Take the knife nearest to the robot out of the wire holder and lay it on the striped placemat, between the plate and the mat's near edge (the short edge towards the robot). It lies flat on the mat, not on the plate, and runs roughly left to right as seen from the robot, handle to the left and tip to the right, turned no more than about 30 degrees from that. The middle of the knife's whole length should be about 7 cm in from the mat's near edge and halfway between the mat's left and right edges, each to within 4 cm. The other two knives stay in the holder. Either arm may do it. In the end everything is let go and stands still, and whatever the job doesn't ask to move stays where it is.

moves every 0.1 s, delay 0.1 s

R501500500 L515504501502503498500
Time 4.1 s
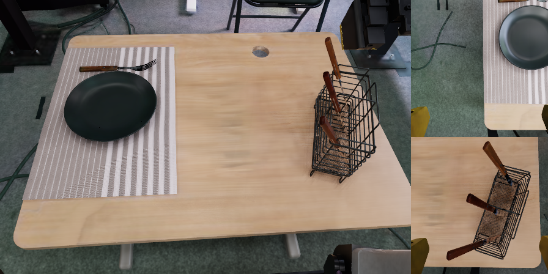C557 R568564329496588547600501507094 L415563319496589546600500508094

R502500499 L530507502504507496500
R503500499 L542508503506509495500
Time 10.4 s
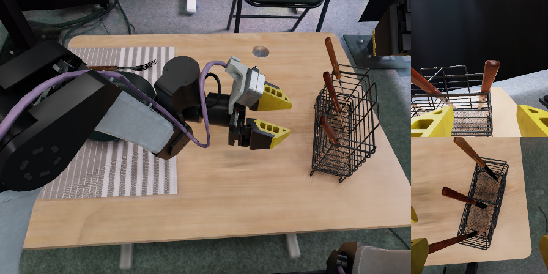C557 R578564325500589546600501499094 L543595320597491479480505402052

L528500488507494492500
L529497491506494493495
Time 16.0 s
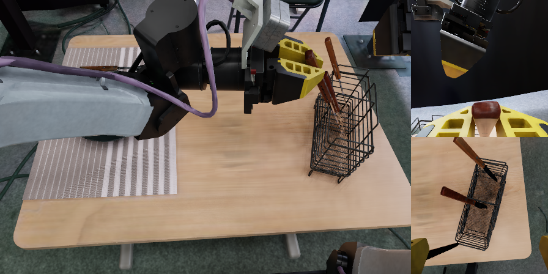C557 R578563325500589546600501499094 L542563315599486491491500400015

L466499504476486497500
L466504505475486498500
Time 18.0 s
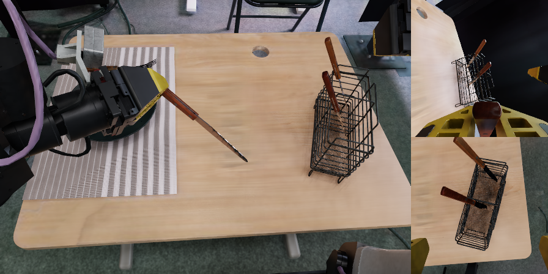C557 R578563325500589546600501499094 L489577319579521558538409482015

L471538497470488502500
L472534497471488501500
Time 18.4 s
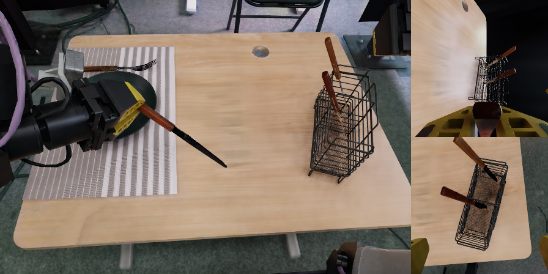C557 R578563325500589546600501499094 L479587320570539560540409513015

L474526496473489500500
L475528495472490500500
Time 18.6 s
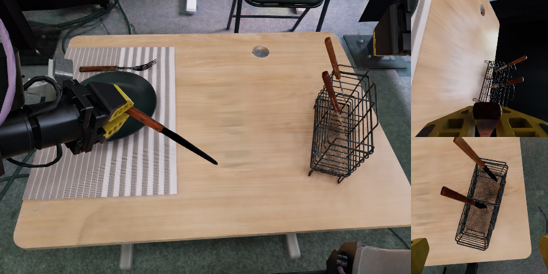C557 R578563325500589546600501499094 L474589321565546561538411526015

L477531493472491500500
L477533493471491499500
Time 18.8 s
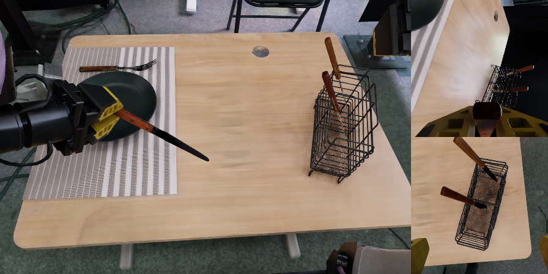C557 R578563325500589546600501499094 L471592321562551559536414536015

L478532492471491499500
L479531492472491499500
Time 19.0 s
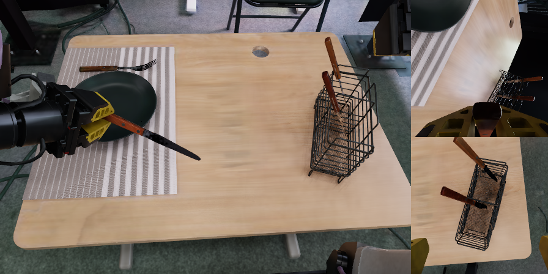C557 R578563325500589546600501499094 L465597321557561555533422553015

L480530492472491499500
L480530491472490498500
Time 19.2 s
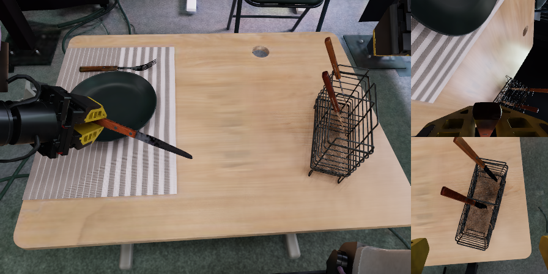C557 R578563325500589546600501499094 L461601321554568550529429564015

L480531491472490498500
L480531490472490498500
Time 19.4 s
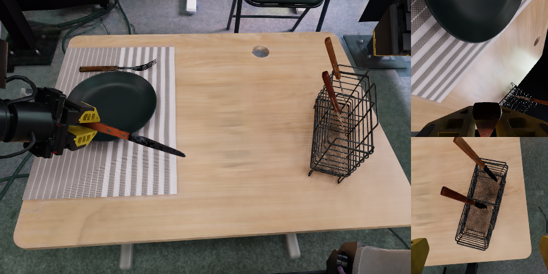C557 R578563325500589546600501499094 L457605321551573544525438574015

L481531490472490498500
L482531489472490498500
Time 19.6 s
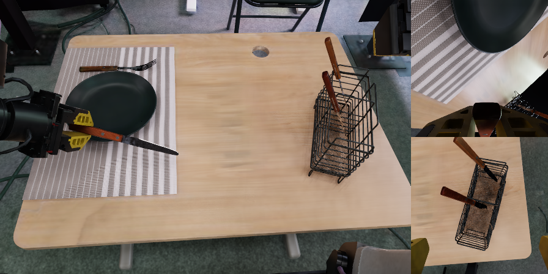C557 R578563325500589546600501499094 L453609321549578538520447583015

L483531488472490498500
L484532488471489498500
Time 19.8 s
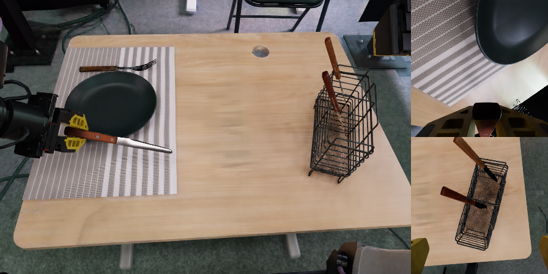C557 R578563325500589546600501499094 L450613321548582531515458589015

L484533488471489499500
L484534487470489499500
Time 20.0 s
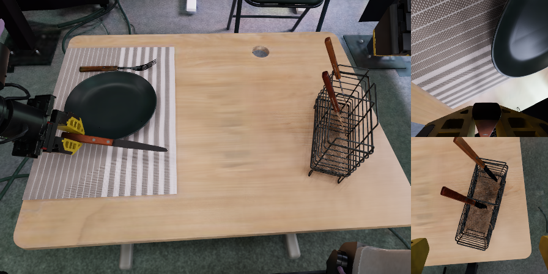C557 R578563325500589546600501499094 L447617322547585524509469595015

L484535486470488500500
L485534485474490500500
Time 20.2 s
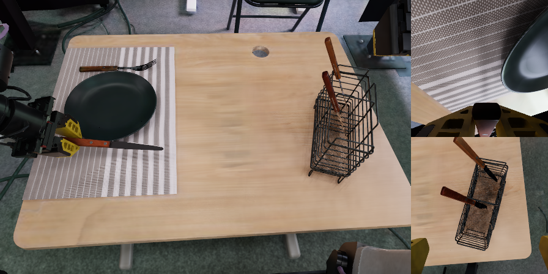C557 R578563325500589546600501499094 L444622322546587516503481598015

L488531484479493500500
L491527484483495500500
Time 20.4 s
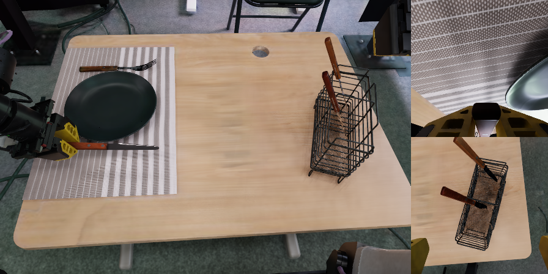C557 R578563325500589546600501499094 L442626322545588512500487599015

L493522486486496500500
L496517487489497500500
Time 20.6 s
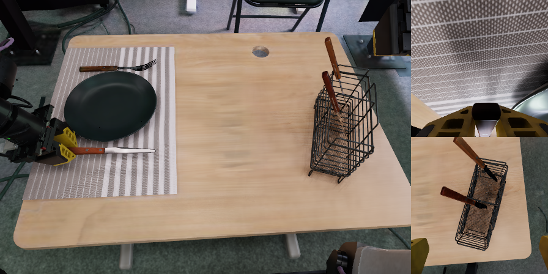C557 R578563325500589546600501499094 L440630321545589507497494600015

L497515488491498500500
L498514488492499499500
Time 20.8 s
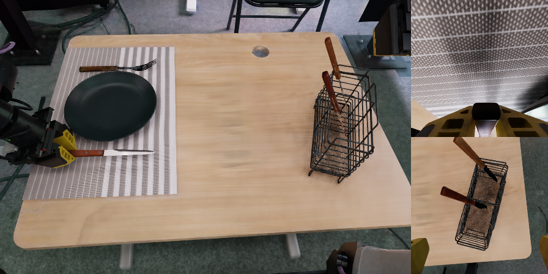C557 R578563325500589546600501499094 L440631321545589507496495600015

L498516488492499499500
L499517487492500499500
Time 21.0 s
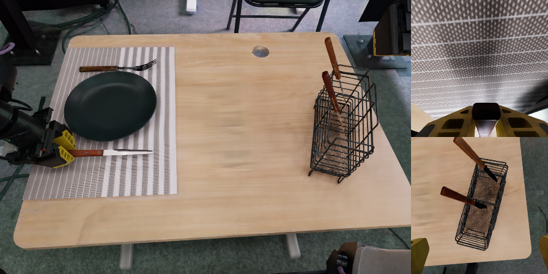C557 R578563325500589546600501499094 L439632322545589507495495600015

L500517486493501499500
L500517485493501499500
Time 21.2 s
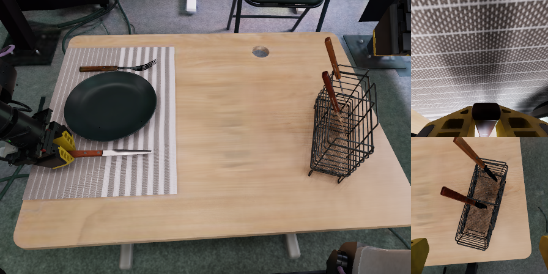C557 R578563325500589546600501499094 L438633322545589507494495600015

L501515484493501499500
L502514482492501499500
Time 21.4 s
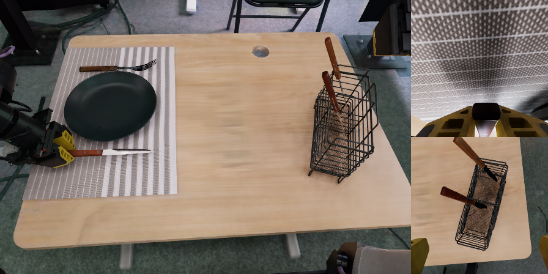C557 R578563325500589546600501499094 L438634323545589508494494600015

L503512481491501499500
L503512480491501499500
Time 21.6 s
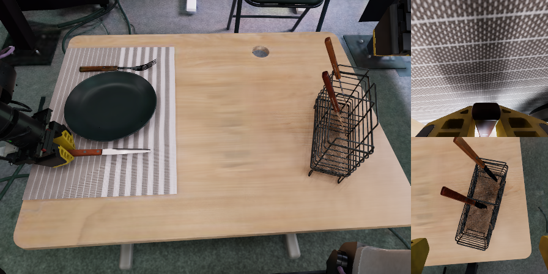C557 R578563325500589546600501499094 L438634323544589508494494600015

L503512480491501499500
L503512480491501499500
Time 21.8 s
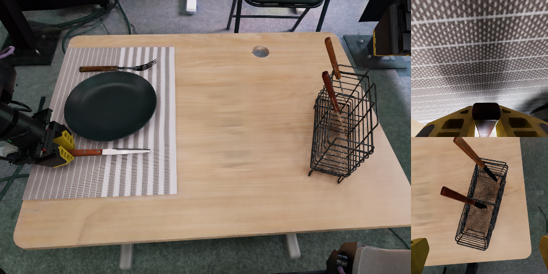C557 R578563325500589546600501499094 L438634323545589508494495600015

L503510482492501499500
L503506487494501499500
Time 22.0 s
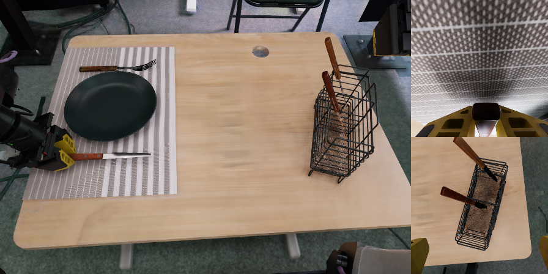C557 R578563325500589546600501499094 L438637320545589504494499600015

L502502492497501500500
L501500495
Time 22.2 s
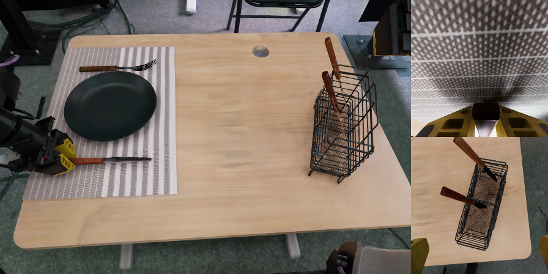C557 R578563325500589546600501499094 L438637320545589503495500600015

L501501496
L501500496
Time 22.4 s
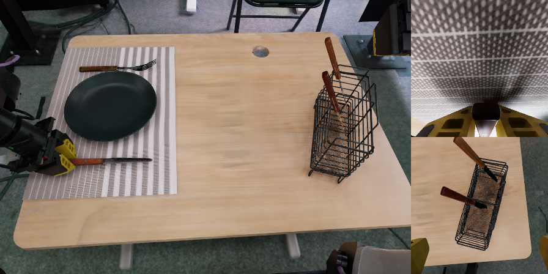C557 R578563325500589546600501499094 L438637319545589502495500600015

L501500497
L501500497
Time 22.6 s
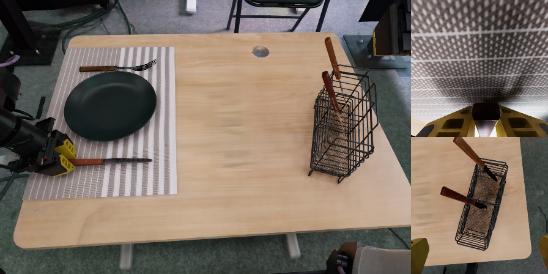C557 R578563325500589546600501499094 L438637319545589502495501600015

L500500497
L500500497
L500500498
L500500498
L500500498
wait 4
L501500499499500499525
L500500499499500499525
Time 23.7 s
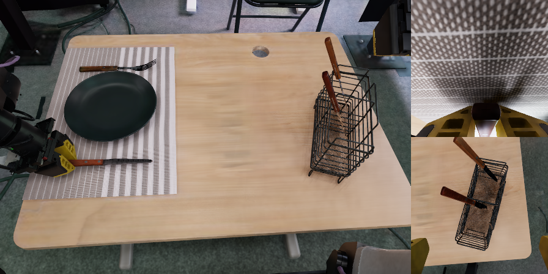C557 R578563325500589546600501499094 L438637318545589500495502600024

L500500502501500500515
L499501509504500501500
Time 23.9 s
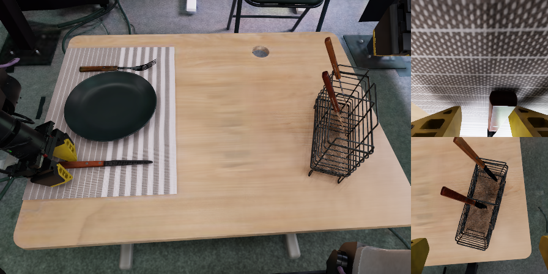C557 R578563325500589546600501499094 L439637316546589498495505600039

L499501509504500501500
L498501509504500501500
L493487509504500501500
L488474508504500500500
L486455508504500501531
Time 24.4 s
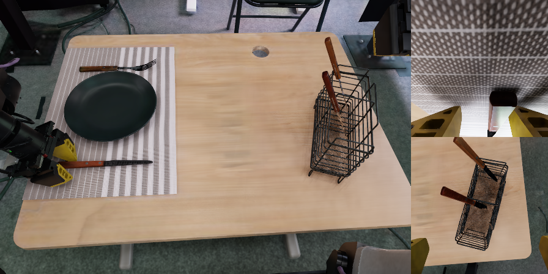C557 R578563325500589546600501499094 L438636316546589498495505600039

L485438506503500500531
L490429501502500500540
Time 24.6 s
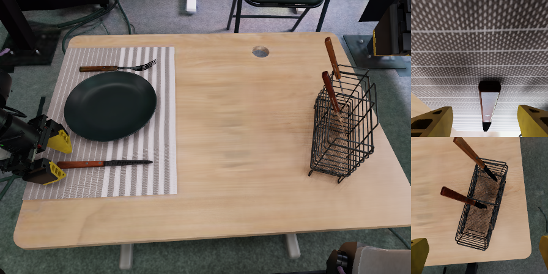C557 R578563325500589546600501499094 L435629319545590502494501600069

L495428494499501499525
L499450489496501498513
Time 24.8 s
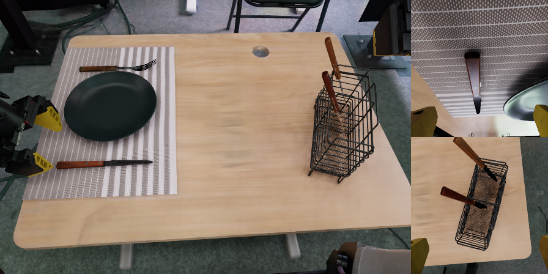C557 R578563325500589546600501499094 L433618321544590505494497600092

L502470487495501498500
L503486487495500498500
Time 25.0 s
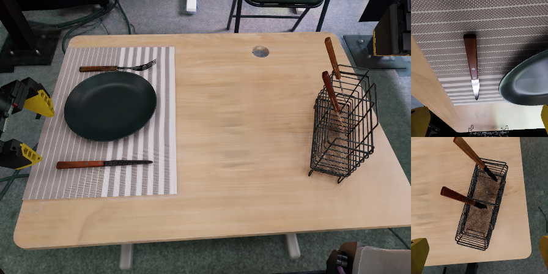C557 R578563325500589546600501499094 L433614321544590504495498600093

L502490490497500498500
L501490495
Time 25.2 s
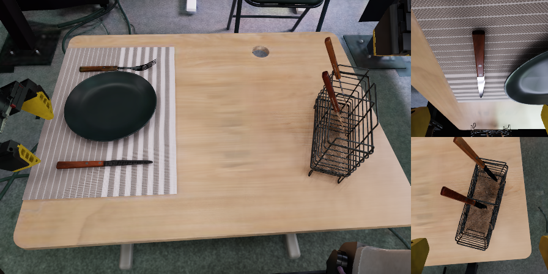C557 R578563325500589546600501499094 L433613319545589501495501600093

L501490496
L500491498
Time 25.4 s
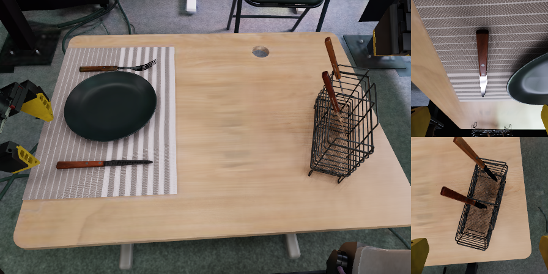C557 R578563325500589546600501499094 L433613318545589500495503600093

L500492500
L500494502
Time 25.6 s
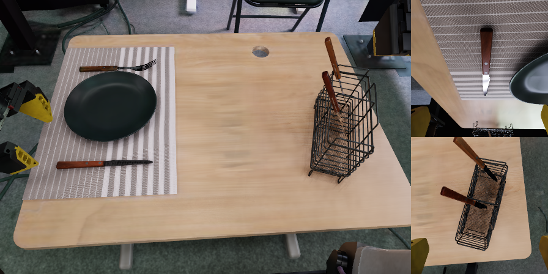C557 R578563325500589546600501499094 L433612318545589500495502600093

L501496502
L501499502
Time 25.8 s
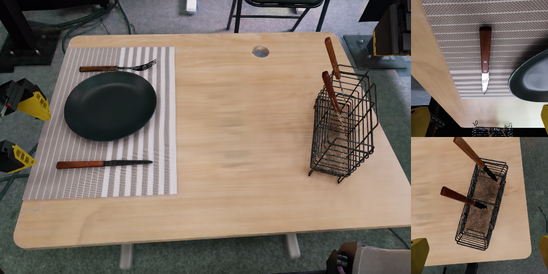C557 R578563325500589546600501499094 L433611318545589501495502600093

hold
hold
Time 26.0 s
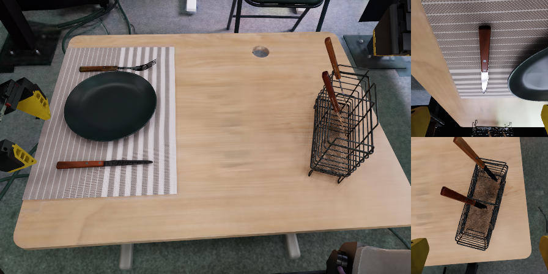C557 R578563325500589546600501499094 L433611318545589501495502600093

hold
hold
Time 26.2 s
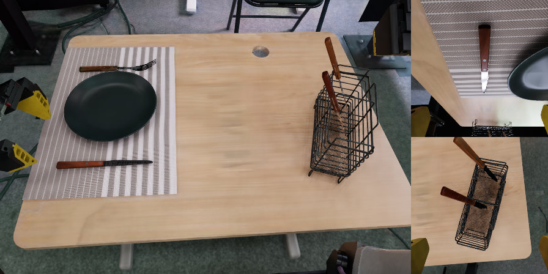C557 R578563325500589546600501499094 L433611318546589501495502600093

hold
hold
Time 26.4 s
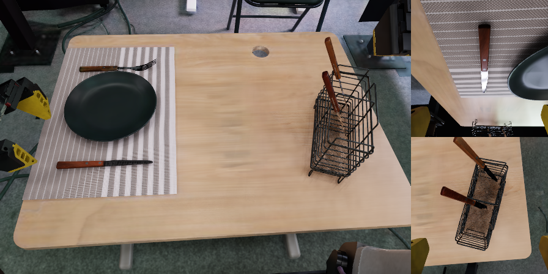C557 R578563325500589546600501499094 L433611318546589501495502600093

hold
hold
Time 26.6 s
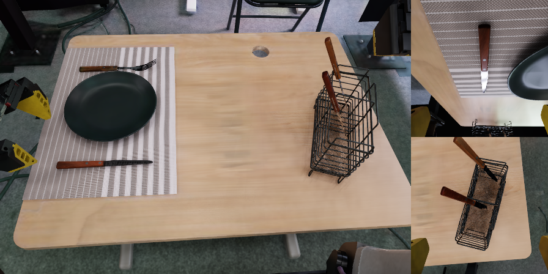C557 R578563325500589546600501499094 L433611318546589501495502600093

hold
hold
